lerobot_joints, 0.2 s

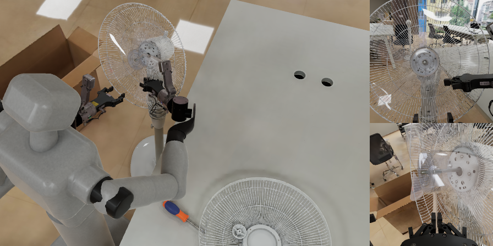R joints 44 9 -48 -58 41 19 34, 556 133 141, 32 91 -28, 88 -39 -27, 2. L joints 28 1 8 -127 -2 25 10, 428 185 149, 96 -1 -27, 0 -100 4, 55. Camera -286 -682 1505, 46 34 -82, 59 -80 0
{"right_j1.pos": 44.4, "right_j2.pos": 9.0, "right_j3.pos": -48.5, "right_j4.pos": -57.8, "right_j5.pos": 40.7, "right_j6.pos": 18.8, "right_j7.pos": 34.4, "right_grip.pos": 3, "left_j1.pos": 28.2, "left_j2.pos": 1.1, "left_j3.pos": 8.4, "left_j4.pos": -127.3, "left_j5.pos": -2.2, "left_j6.pos": 24.7, "left_j7.pos": 9.8, "left_grip.pos": 78}

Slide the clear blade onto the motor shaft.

{"right_j1.pos": 44.9, "right_j2.pos": 8.6, "right_j3.pos": -48.5, "right_j4.pos": -56.4, "right_j5.pos": 40.6, "right_j6.pos": 18.3, "right_j7.pos": 34.9, "right_grip.pos": 0, "left_j1.pos": 28.2, "left_j2.pos": 1.1, "left_j3.pos": 8.4, "left_j4.pos": -127.3, "left_j5.pos": -2.2, "left_j6.pos": 24.7, "left_j7.pos": 9.8, "left_grip.pos": 77}
